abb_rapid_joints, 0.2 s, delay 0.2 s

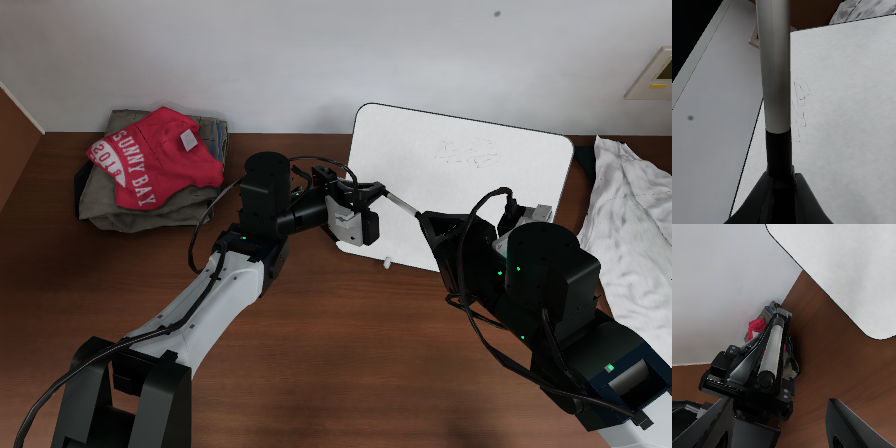R joints 29 63 60 -22 0 78, 318 -66 320, 79 45 -42, -25 -38 -89, 45. L joints -17 98 63 21 47 71, 422 1 262, 43 -89 -16, -51 -9 -85, 11. Camera 50 54 811, 49 1 -87, 1 -100 0
T_ROB_R: MoveAbsJ [29.5,62.6,60.2,-22.3,0.5,77.9], vmax, fine, tool0;
T_ROB_R: g_MoveTo 45.3;
T_ROB_L: MoveAbsJ [-16.6,98.2,62.9,20.6,47.4,71.2], vmax, fine, tool0;
T_ROB_L: g_MoveTo 11.4;

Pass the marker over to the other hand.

T_ROB_R: MoveAbsJ [29.7,62.5,59.9,-22.3,1.0,25.0], vmax, fine, tool0;
T_ROB_R: g_MoveTo 45.8;
T_ROB_L: MoveAbsJ [-16.4,98.5,63.1,20.6,48.3,20.3], vmax, fine, tool0;
T_ROB_L: g_MoveTo 0.0;
